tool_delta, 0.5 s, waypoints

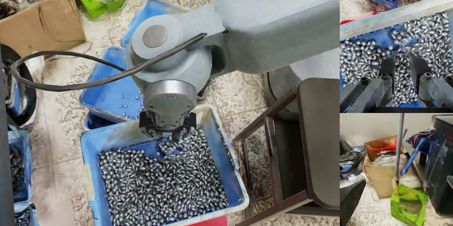R 19 598 1147, -94 28 -22, -22 2 97, 101. L 6 620 261, 0 100 8, 100 0 1, 18. Camera 1121, 2 89 46, 100 -2 0

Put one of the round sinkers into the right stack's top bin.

L503491522498500528501
